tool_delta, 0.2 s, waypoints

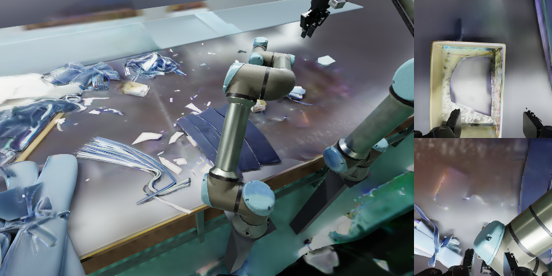R 439 361 956, -6 99 12, -90 0 -43, 32. L 289 776 1128, 0 100 0, -94 0 -33, 63. Camera 888, 0 74 68, 100 0 0

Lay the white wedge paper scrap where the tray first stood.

R500500500500500500501 L482574495500500492501
